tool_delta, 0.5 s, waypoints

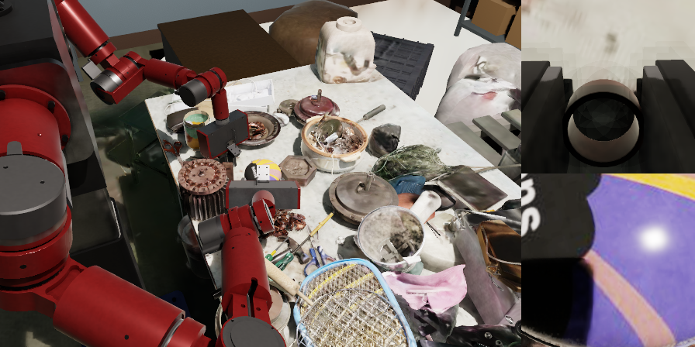R 5 681 687, 0 55 83, 100 0 0, 78. L -96 824 922, 6 100 -8, -72 -1 -69, 19. Camera 849, 0 68 73, 100 0 0

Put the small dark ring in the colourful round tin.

R500500500500500500497 L481497412500500500496
